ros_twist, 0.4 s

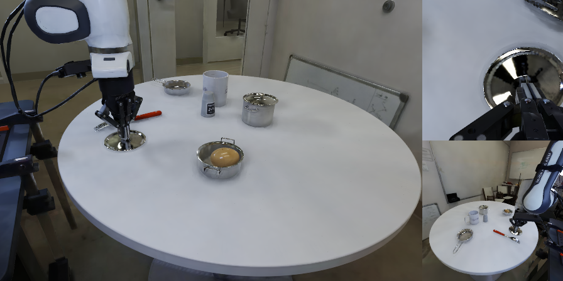R 389 25 19, 0 0 -100, 84 54 0, 2. Camera 314 -594 361, 39 77 -51, 90 -43 3

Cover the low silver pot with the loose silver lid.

twist: {linear: {x: 0.075, y: -0.065, z: 0.072}, angular: {x: 0.01, y: 0.02, z: -0.17}}
gripper: {position: 0.000}
